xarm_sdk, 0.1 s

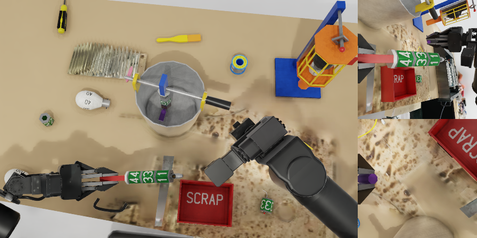R 394 -134 134, 24 4 -97, 65 73 19, 14. L 261 175 136, 21 -91 -37, -97 -15 -18, 12. Camera 159 1 1087, 27 3 -96, 10 -99 0
right.set_servo_cartesian([393.9, -133.8, 134.0, 168.9, 8.8, 136.5])
right.set_gripper_position(110)
left.set_servo_cartesian([260.8, 175.3, 136.5, -153.6, -65.9, -105.3])
left.set_gripper_position(97)

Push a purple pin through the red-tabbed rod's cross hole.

right.set_servo_cartesian([368.5, -105.0, 187.2, 162.5, 0.0, 136.6])
right.set_gripper_position(0)
left.set_servo_cartesian([260.9, 175.5, 136.2, -153.6, -65.9, -105.3])
left.set_gripper_position(0)
